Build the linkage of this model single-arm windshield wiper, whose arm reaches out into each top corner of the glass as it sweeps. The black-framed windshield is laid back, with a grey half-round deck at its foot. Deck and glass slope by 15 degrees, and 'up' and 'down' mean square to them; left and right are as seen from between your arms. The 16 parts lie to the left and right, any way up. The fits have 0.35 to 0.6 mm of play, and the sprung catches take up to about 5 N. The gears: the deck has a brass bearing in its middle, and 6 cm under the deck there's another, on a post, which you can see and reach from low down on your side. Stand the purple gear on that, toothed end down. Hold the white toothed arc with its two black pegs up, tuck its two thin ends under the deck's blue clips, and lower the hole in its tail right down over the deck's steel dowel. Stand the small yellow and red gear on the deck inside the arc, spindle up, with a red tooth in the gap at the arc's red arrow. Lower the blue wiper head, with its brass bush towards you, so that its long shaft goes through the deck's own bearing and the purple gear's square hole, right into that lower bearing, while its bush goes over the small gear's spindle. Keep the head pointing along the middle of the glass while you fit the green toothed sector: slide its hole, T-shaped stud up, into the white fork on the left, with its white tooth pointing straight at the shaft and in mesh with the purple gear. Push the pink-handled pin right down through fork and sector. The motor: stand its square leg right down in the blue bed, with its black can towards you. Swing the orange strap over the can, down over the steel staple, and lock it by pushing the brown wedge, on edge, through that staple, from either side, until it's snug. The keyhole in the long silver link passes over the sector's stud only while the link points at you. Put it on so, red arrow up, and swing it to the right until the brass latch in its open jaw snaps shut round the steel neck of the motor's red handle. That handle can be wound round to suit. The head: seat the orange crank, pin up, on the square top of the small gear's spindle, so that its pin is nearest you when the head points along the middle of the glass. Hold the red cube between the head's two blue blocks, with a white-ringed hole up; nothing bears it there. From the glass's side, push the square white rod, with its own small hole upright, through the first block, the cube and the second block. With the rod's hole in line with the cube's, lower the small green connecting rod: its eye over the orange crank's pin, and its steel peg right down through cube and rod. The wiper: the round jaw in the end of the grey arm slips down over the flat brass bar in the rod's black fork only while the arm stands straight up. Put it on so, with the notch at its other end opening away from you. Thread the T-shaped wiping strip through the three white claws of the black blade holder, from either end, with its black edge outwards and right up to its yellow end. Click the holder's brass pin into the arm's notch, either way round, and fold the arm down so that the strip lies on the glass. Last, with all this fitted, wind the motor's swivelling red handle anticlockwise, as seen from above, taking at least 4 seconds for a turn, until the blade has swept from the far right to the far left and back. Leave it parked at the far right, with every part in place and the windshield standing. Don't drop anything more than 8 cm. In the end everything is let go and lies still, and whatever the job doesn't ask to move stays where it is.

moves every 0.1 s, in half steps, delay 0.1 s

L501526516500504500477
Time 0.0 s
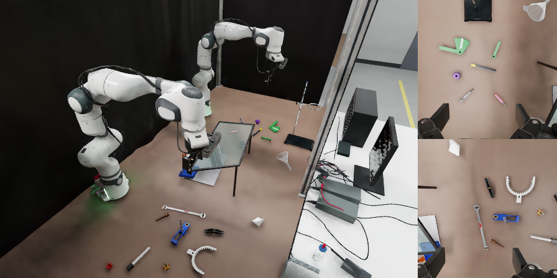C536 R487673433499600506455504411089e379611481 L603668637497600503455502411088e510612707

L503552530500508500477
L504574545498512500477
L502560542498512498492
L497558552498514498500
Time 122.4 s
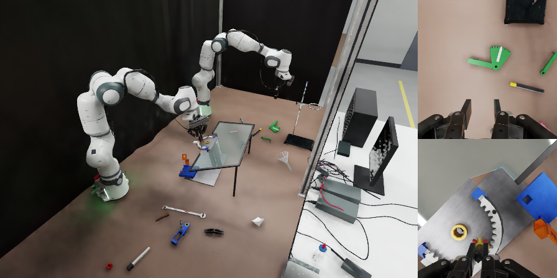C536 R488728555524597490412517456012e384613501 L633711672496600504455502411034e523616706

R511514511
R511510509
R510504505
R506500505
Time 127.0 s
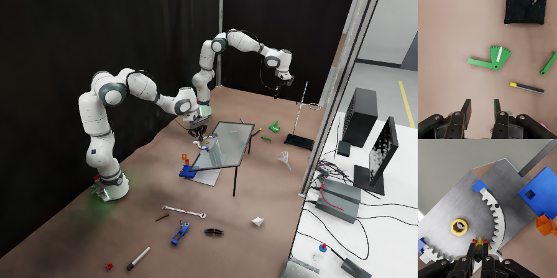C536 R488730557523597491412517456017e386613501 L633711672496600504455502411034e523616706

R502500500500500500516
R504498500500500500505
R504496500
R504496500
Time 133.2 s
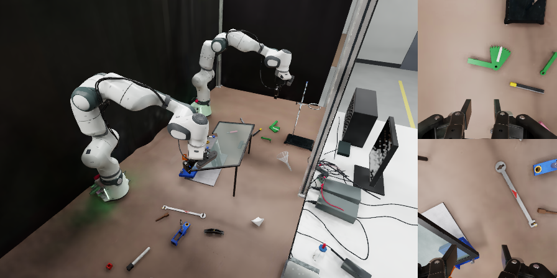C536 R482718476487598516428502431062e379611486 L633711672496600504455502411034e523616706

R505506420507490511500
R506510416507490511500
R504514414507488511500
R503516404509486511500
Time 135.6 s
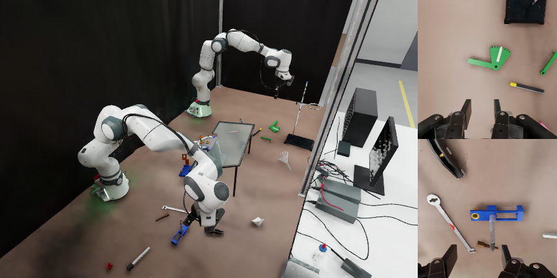C536 R478744421460587530445503416062e415635463 L633711672496600504455502411034e523616706

R476516476494494503500
R476518478494494503500
R474518480494494503500
R472520481494494503500
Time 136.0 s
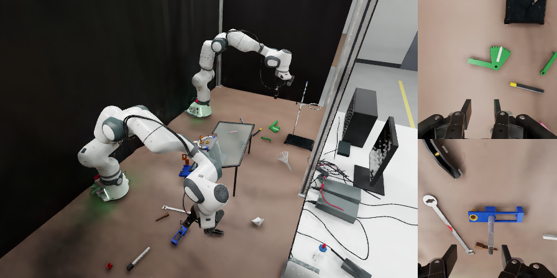C536 R477746421459586530445503416062e416635462 L633711672496600504455502411034e523616706

R474518481494494503500
R476512480494494503500
R478506480494494501500
R480504478494494501500
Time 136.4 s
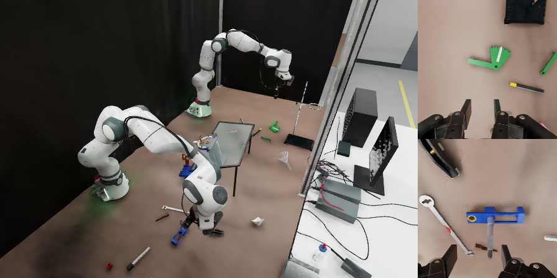C536 R476748422459586530445503416062e416635462 L633711672496600504455502411034e523616706

R482502478494494501500
R480500478494492503500
R484498482496494502500
R487498489
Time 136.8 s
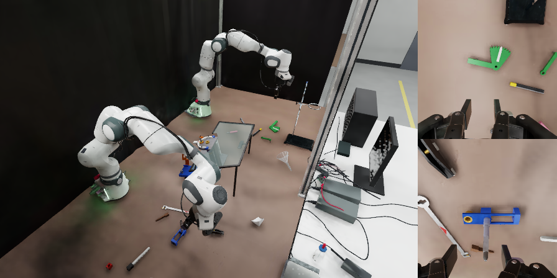C536 R475749420457586527447501415062e416635462 L633711672496600504455502411034e523616706

R492496495
R494494497
R498494500
R498494502
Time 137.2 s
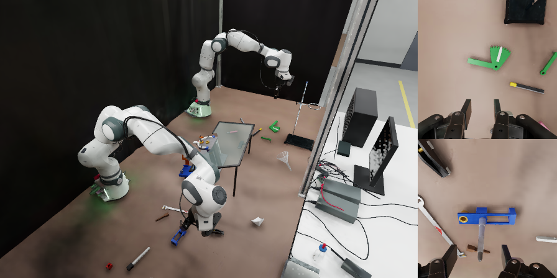C536 R474749419457586526448500415062e415635462 L633711672496600504455502411034e523616706

hold
hold
hold
hold
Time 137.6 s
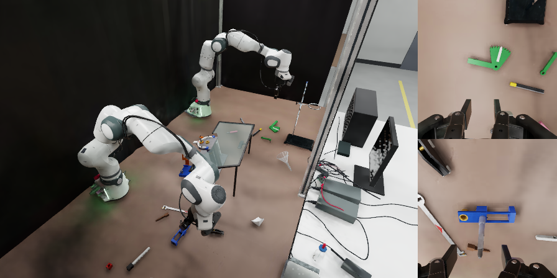C536 R473748419457586526448500415062e415634463 L633711672496600504455502411034e523616706

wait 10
R496516504
R489528509
R489528509
R487526509
R489522507
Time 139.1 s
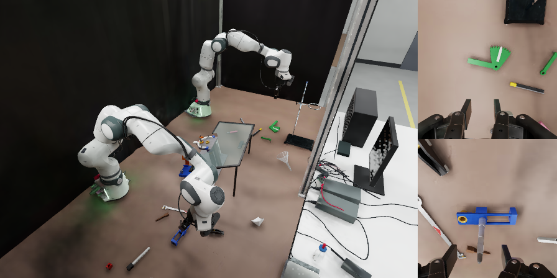C536 R472751420457587526448500415062e415634463 L633711672496600504455502411034e523616706

R489520507
R489522507
R489522507
R489520507
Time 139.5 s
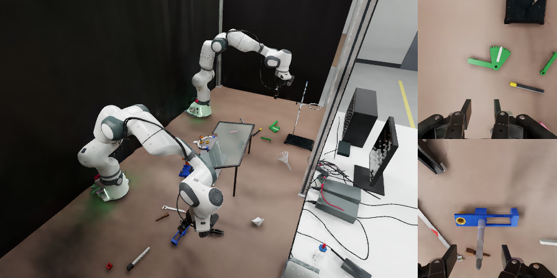C536 R471754420457587526448500415062e415634463 L633711672496600504455502411034e523616706

R491516507
R493516507
R493516507
R493514505
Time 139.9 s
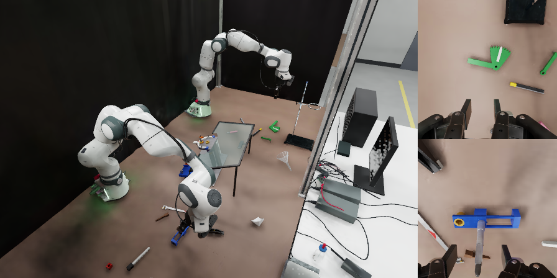C536 R469757421457586526448500415062e415634463 L633711672496600504455502411034e523616706

R496510504
R498506504
hold
hold
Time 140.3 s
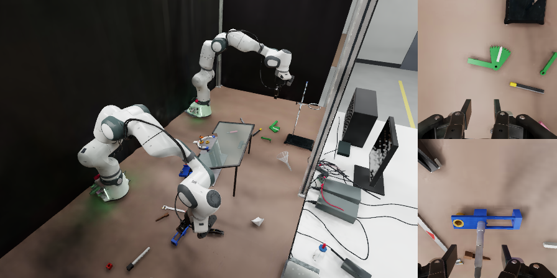C536 R469758422457586526448500415062e415634463 L633711672496600504455502411034e523616706

R500502502500500500460
R500502502500500500460
R500500502500500500460
R500500502500500500460
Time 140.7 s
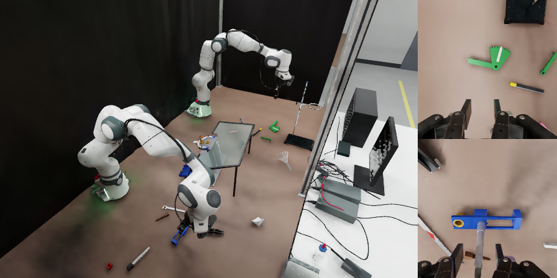C536 R469758422457586526448500415039e415634463 L633711672496600504455502411034e523616706

R500500500500500500469
R500500500500500500479
R500500500500500500488
R500500500500500500491
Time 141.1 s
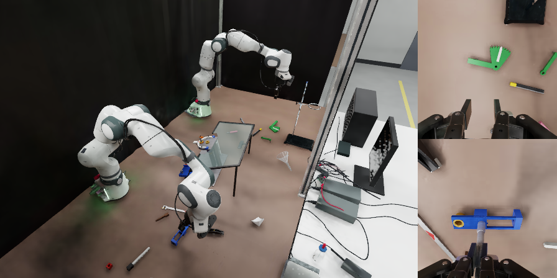C536 R469758422457586526448500415010e415634463 L633711672496600504455502411034e523616706

R500500500500500500491
R500500500500500500491
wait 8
R500480502 L480490480496500504530
R502462502 L462480458489502507530
R502444502 L441472440485502511530
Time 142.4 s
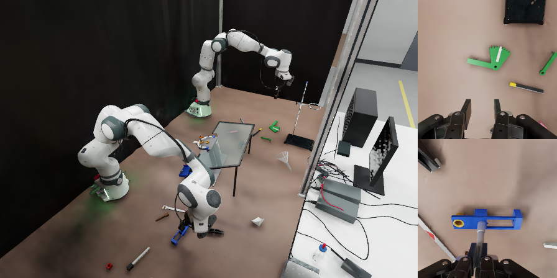C536 R469758422457587526448500415010e415634463 L632711671496600503455501411040e523616707

R500442502500500498491 L446472449487502511517
R501432508503496492491 L440468448487502511505
R503428516505492486491 L437468446485500513500
R500424524508490483491 L429468439483500512500
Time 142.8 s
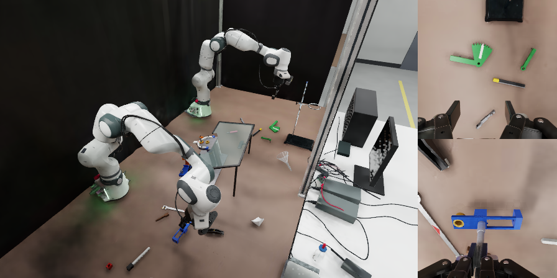C536 R470752422459588525449502414010e412631464 L626707662491600496454492412064e520615707

R498436526507494485491 L440474452487500511500
R501440534510492481491 L436474450487500511500
R506446541512492475491 L433474446487500513500
R512448543513490471491 L425472437485500513500
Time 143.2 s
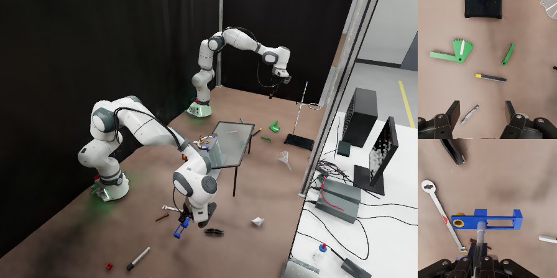C536 R471743424465590525455507411010e406626467 L618703654486598489454483413064e518614708

R509456537510494477491 L438476450487500511500
R508454539510494475491 L436476450487500511500
R512452541513492473491 L433474448485500513500
R516448544513490469491 L427470441485498515500
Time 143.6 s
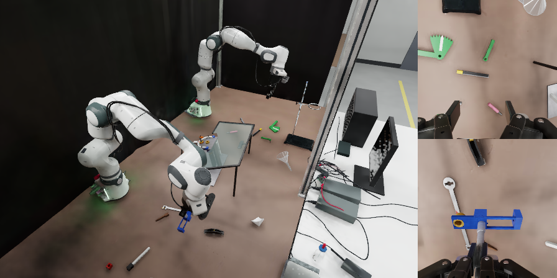C536 R472738428473593527462515409010e400621469 L610700645480596482454475415064e515613708

R511456535510492475491 L438476452487498511500
R511454537510494475491 L436474450487500511500
R512452539511492473491 L433472446487500511500
R518448544513490469491 L425470439485500513500
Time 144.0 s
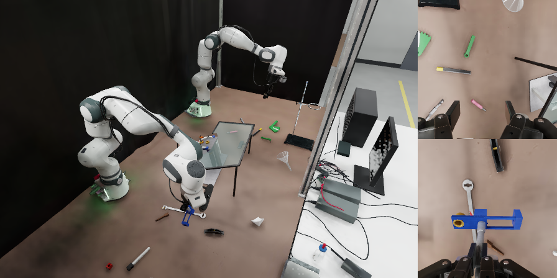C536 R474732433483594529470523407010e394617472 L602696637475594475455466417064e513612708

R513456537510494475491 L438476452489498511500
R512454539510494475491 L438474452487498513500
R516452542511492473491 L434472450487498513500
R520450546513490469491 L429468443485500515500
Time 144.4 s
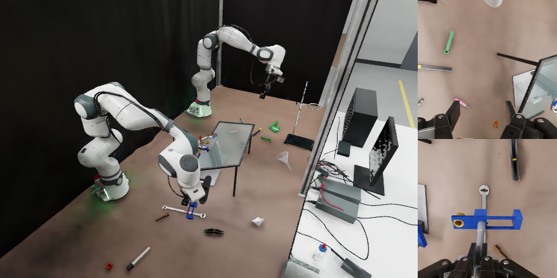C536 R477727438492594532479530407010e388615475 L594692628470590469457458420064e511612709

R515456537510492475491 L440474454487500511500
R514454539510492475491 L438474452487500511500
R516454542511492473491 L435472448487498513500
R522450548511490469491 L427470441485498515500
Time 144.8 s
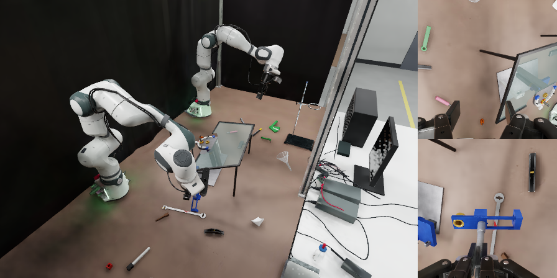C536 R479722443501593536489536407010e383613477 L586688620465586463458450424064e509611709

R517456538510494475491 L440474454489498511500
R516454540510494475491 L438474454489498511500
R518454544511492473491 L436472450487498513500
R522450548511490469491 L431468441485498515500
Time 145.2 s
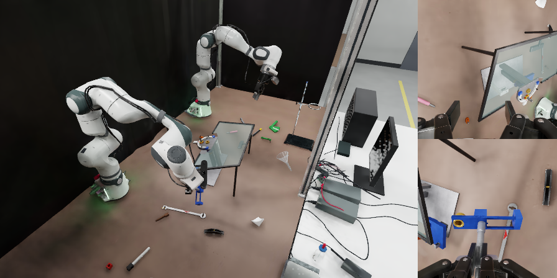C536 R481718449510591540498541409010e379611479 L578684611460581457461443428064e507611709

R518458542508492475491 L442476454487500511500
R518456544508492475491 L442476452487500511500
R520454546511492473491 L440472448485498513500
R525450553511490471491 L433470440485498513500
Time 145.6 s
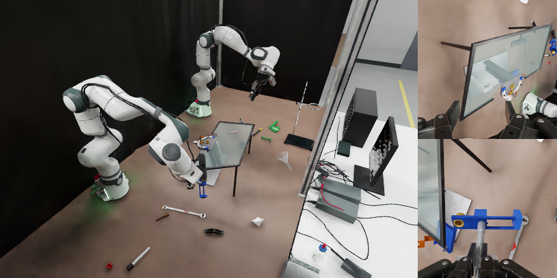C536 R484713454518588545509544411010e375610481 L569680603455575452464435433064e506610709

R520458544510494475491 L446476453487498511500
R522456546508492475491 L444476451487498509500
R521456550511492473491 L443474447485496511500
R525452555511490469491 L437472438485496513500
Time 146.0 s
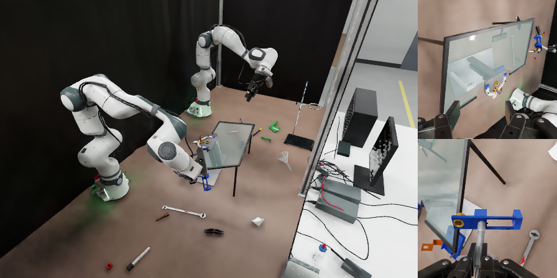C536 R486709460525583550520546413010e372610483 L561676594450569447467429438064e505610708

R520458546508492475491 L448478451487498509500
R520456546508492475491 L446480451487498509500
R521454550511492473491 L445476447487498511500
R525450557511490469491 L437474438485496513500
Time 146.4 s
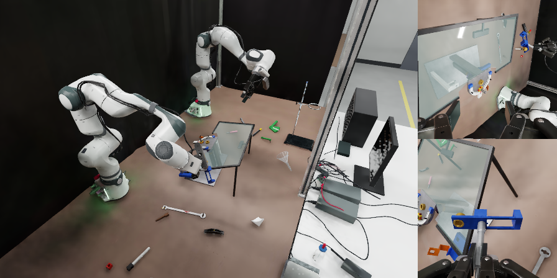C536 R489705466531578554530546417010e370609484 L553673586446562443471423443064e504610707

R520458544508494475491 L448480451487498511500
R520458546508492475491 L448484449487498511500
R521456550511492473491 L447484445485498511500
R525452557513490469491 L442482434483498512500
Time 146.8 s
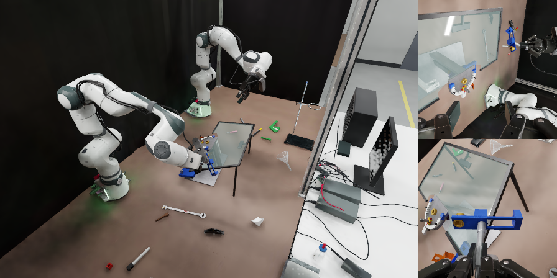C536 R491702473536572559541545420010e368609485 L545669578443555439476418449064e503610706

R520458546510494475491 L453488445485498509500
R518458548510492475491 L451492443485500509500
R519454550511492473491 L449492439483500508500
R521450556511490469491 L444492429481502510500
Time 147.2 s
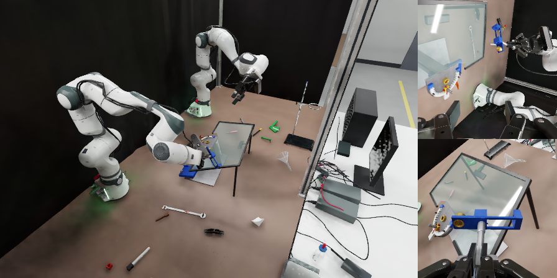C536 R494699480541565564551543425010e367609485 L536666570440547435481413454064e502610705

R516456548510492475491 L457498440483502508500
R517454556511490473491 L456508436485502507500
R518450564513488469491 L454514430485500507500
R516450562515488469491 L460514434488500505500
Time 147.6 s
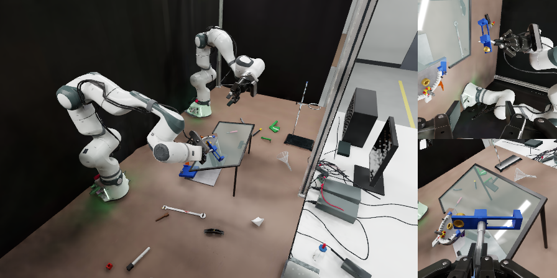C536 R496696487545557569560538430010e366609486 L527664562438540433486410460064e501611703

R517446574515486465491 L456522432492500503500
R519444582518484461491 L456528432494502501500
R514450568515486469491 L469522443494500499500
R513452572515486467491 L486514457494500499500
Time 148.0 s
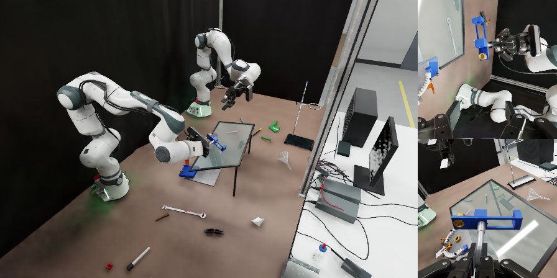C536 R499691497547546576571531437010e366609486 L520667555437537432487409461064e502611700

R515450578515484463491 L501506468494500499500
R516454566515488469491 L508500477494500499500
R514458570515486469491 L510498479494500499500
R516460570515488471491 L510498479494500499500
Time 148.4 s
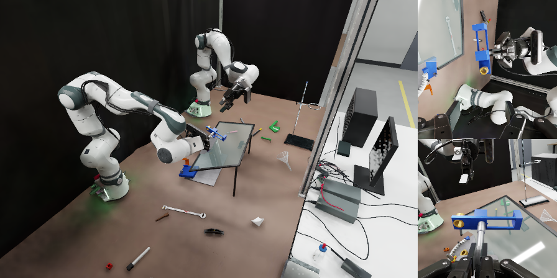C536 R499687507547535581580522445010e367609486 L518669552437537432487409461064e502612699

R516460568515488471491 L510500479494500499500
R518470550512492479491 L508502483
R516472542510492481491 L505504486
R517472538512492483491 L501502492
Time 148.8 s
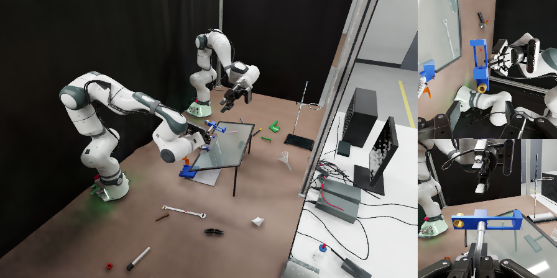C536 R499685516545526585586513450010e368609486 L519668551437536431487408463064e503612698

R517470536512494483491
R519472534511494485491
R519474530509496487491 L500496504
R518474528509496489491 L500498504
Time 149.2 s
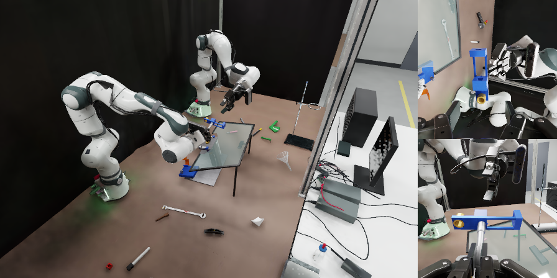C536 R499683521544521587588508454010e369609486 L519669549437536431487408464064e504613697

R518472526509496489491 L500498504
R518472526511496489491 L500498504
R520472524511496489491 L498498504
R521476516509498493491 L498498504
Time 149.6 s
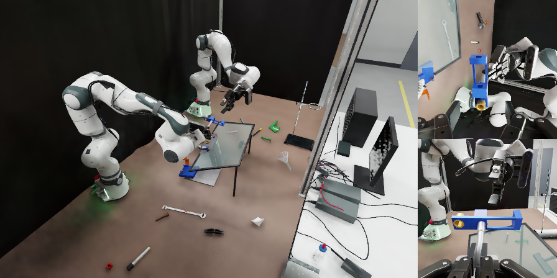C536 R499682524542518589590505456010e370609487 L519669549437536431487408464064e504613697

R521478512509500495491 L498498504
R521478508509500495491 L498498504
R522476506508500497491 L500498504
R520478506508500497491 L500498504
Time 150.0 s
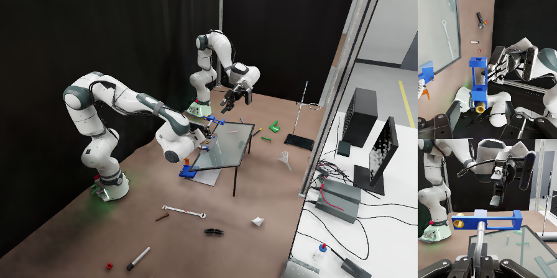C536 R499682525542517589590504457010e370609487 L519669549437536431487408464064e504613697

R520478506508500497491 L500498504
R520482504506500497491 L500498504
R516488503 L500500504
R510494501 L500500504
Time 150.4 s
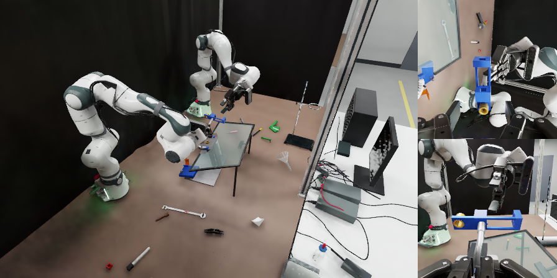C536 R501680526542514590590504457010e371609487 L519669549437536431487408464064e504613697

R504498498 L500502504
L500502504
R496500496 L500502504
R496498498 L498502504
